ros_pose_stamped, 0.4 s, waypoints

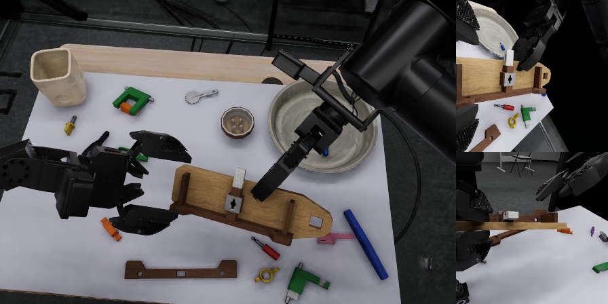R 353 -21 171, -58 59 -56, 55 -23 -81, 12. L 341 98 189, 9 -87 -49, -86 18 -47, 82. Camera 155 21 759, 41 3 -91, 7 -100 0
right_pose: {position: {x: 0.3534, y: -0.0208, z: 0.1709}, orientation: {x: -0.775, y: -0.426, z: 0.126, w: 0.451}}
right_gripper: {position: 0.0121}
left_pose: {position: {x: 0.3413, y: 0.0980, z: 0.1888}, orientation: {x: 0.451, y: -0.736, z: 0.455, w: 0.219}}
left_gripper: {position: 0.0824}

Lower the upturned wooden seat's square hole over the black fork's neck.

right_pose: {position: {x: 0.3535, y: -0.0284, z: 0.1736}, orientation: {x: -0.779, y: -0.400, z: 0.141, w: 0.462}}
right_gripper: {position: 0.0000}
left_pose: {position: {x: 0.3413, y: 0.0981, z: 0.1887}, orientation: {x: 0.451, y: -0.736, z: 0.455, w: 0.218}}
left_gripper: {position: 0.0823}
